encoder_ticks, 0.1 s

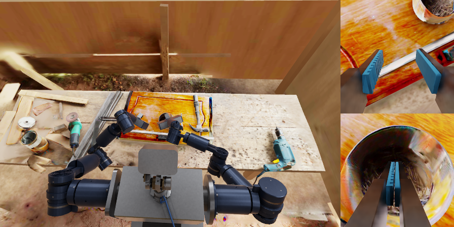R joints 150 -115 14 42 22 -57 -130, 572 31 71, 59 27 -76, 42 -91 0, 2. L joints -124 -94 139 -105 -14 106 -27, 499 183 142, 37 -21 -91, -49 -87 0, 40. Camera -130 -48 1226, 55 4 -83, 5 -100 -1
3751,743,2209,2531,2298,1396,567,2,642,975,3624,851,1886,3258,1738,40

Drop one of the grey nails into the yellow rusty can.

3756,737,2212,2513,2311,1401,557,0,642,975,3624,851,1886,3258,1738,40
